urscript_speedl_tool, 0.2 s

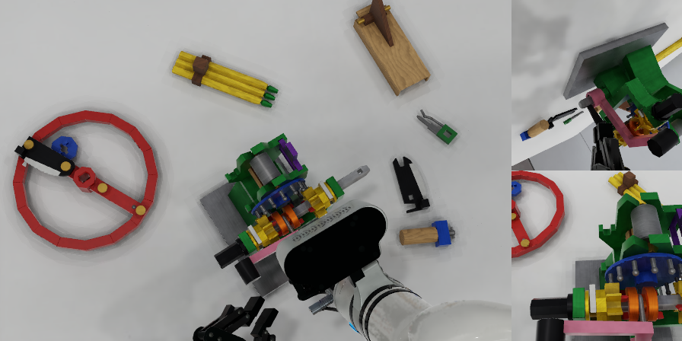R 64 850 141, -27 87 42, 84 0 54, 12. L 4 787 70, 48 26 84, -69 -48 54, 12. Camera 935, 0 96 27, 100 0 0

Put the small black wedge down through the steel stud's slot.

speedl(in_tool([-0.006, 0.000, 0.013, 0.00, 0.00, 0.00]), a=5) # right
rq_move(255) # right
speedl(in_tool([0.000, 0.000, 0.000, 0.00, 0.00, 0.00]), a=5) # left
rq_move(206) # left
